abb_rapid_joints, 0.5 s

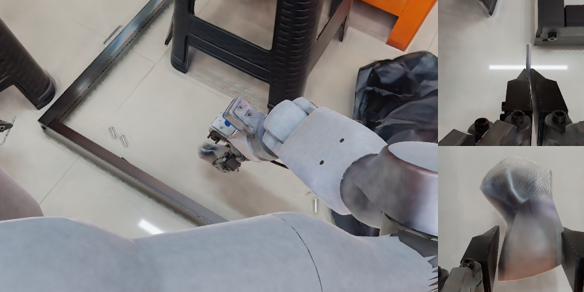R joints 4 59 -90 72 40 -6 -29, 408 -60 77, -5 46 -88, 100 9 0, 41. L joints 94 -18 19 -112 -70 -17 -39, 177 349 101, 52 6 -85, 11 -99 0, 3. Camera 83 -309 951, 35 27 -89, 61 -79 0
T_ROB_R: MoveAbsJ [3.6,58.7,-90.5,72.0,40.1,-5.6,-28.8], vmax, fine, tool0;
T_ROB_R: g_MoveTo 40.8;
T_ROB_L: MoveAbsJ [94.0,-18.0,19.4,-112.4,-70.3,-17.0,-39.3], vmax, fine, tool0;
T_ROB_L: g_MoveTo 2.8;

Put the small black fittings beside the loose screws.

T_ROB_R: MoveAbsJ [0.9,63.2,-86.8,73.3,42.9,-13.3,-23.6], vmax, fine, tool0;
T_ROB_R: g_MoveTo 0.0;
T_ROB_L: g_MoveTo 0.0;
